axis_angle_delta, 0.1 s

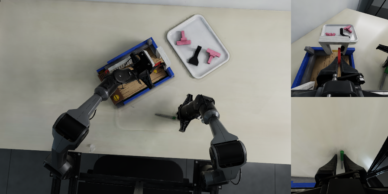R 235 -166 22, -17 30 -94, -96 18 23, 20. L 427 -39 106, 42 -63 -66, -83 -56 1, 7. Camera 127 -26 1315, 14 1 -99, 7 -100 0

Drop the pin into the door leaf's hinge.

right position: -0.9 -0.2 -0.4; rotation: -0.08 0.98 0.20 2.1; gripper: 1.9
left position: 0.0 0.0 0.0; gripper: 0.0
